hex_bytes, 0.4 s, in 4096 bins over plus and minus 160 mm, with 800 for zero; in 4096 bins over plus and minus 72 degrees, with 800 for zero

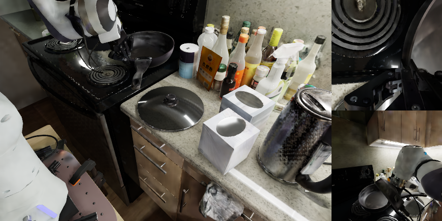R -154 404 738, 18 93 31, 55 -36 76, 6. Camera 534, 0 68 73, 100 0 0

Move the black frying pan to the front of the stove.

89975F7C382F830749FFA
